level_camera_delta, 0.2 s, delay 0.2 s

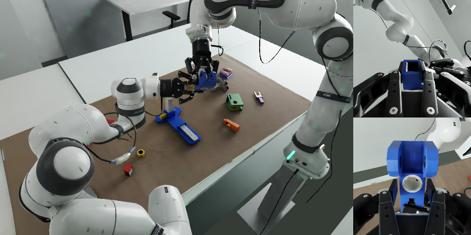R 104 498 695, 3 62 -78, -95 -22 -22, 49. L 96 533 710, 100 1 5, -3 -62 78, 32. Camera 868, 0 70 71, 100 0 0

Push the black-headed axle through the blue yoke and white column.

R499471538501500500501 L500500500500500500468
